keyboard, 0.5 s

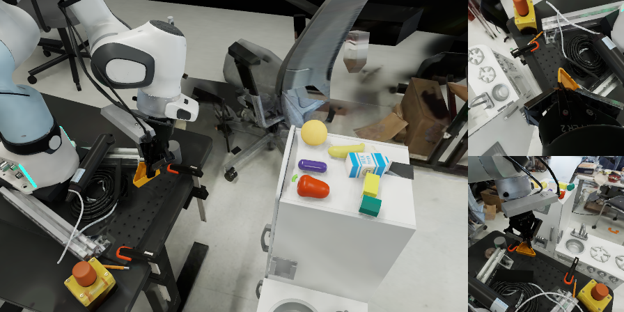R -201 646 572, -22 94 -24, -71 1 71, 2. Camera 744, 0 72 70, 100 0 0

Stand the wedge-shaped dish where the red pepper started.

> r1 x1
